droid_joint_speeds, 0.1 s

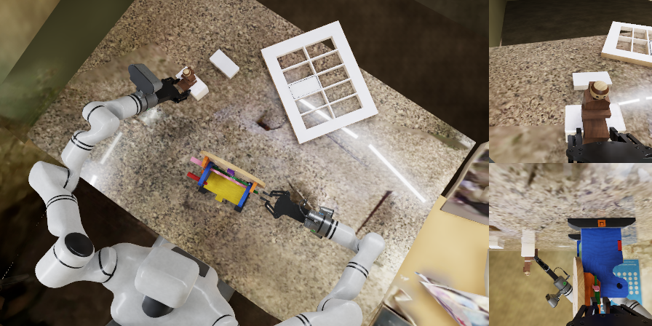R joints 39 81 -123 -33 -25 -98 245, 336 -105 143, -3 99 -15, -100 -4 -1, 13. L joints -26 -84 87 82 122 61 189, 527 307 66, 67 -21 -71, -29 -96 0, 48. Camera 292 -54 1163, 10 5 -99, 48 -88 1

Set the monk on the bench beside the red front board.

[0.00, 0.00, 0.00, 0.00, 0.00, 0.00, 0.00, 0.80, 0.00, 0.01, -0.01, 0.00, -0.01, -0.01, 0.02, 0.28]
